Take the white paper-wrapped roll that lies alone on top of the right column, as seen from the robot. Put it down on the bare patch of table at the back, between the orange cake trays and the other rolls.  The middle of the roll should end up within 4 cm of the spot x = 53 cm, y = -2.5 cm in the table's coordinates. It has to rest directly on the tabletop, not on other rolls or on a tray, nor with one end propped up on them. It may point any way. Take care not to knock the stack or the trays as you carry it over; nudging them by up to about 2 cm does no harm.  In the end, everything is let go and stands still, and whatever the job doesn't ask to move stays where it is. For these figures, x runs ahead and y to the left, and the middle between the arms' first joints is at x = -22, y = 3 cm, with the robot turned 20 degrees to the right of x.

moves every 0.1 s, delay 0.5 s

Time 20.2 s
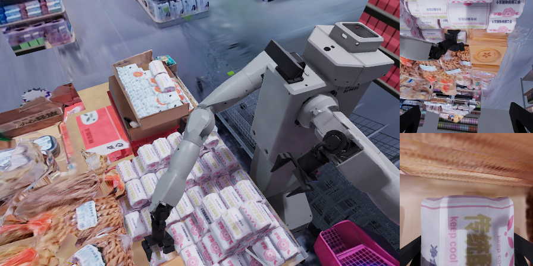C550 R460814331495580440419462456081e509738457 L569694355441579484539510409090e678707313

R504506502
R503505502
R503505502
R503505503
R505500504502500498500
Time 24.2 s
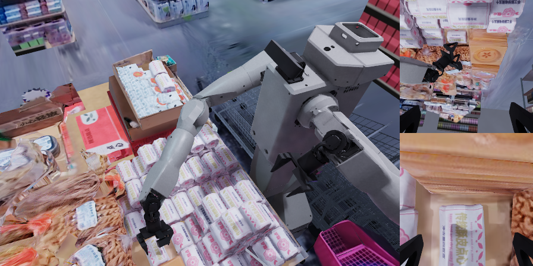C550 R463788332510585448414481453089e502726459 L569694355441579484539510409090e678707313

done
